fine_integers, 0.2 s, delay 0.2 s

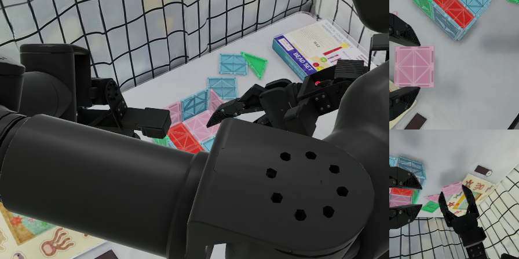R 344 27 188, 51 63 -58, 67 13 73, 29. L 398 182 68, -21 -14 -97, -64 77 2, 74. Camera -108 381 872, 53 -36 -77, -56 -83 0
34372,2731,18828,14559,22845,13786,2884,39836,18239,6849,9897,-27202,916,7410

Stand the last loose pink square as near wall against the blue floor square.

33356,4655,19063,13693,23273,13654,2954,37656,15288,11593,7907,-25333,1746,6392
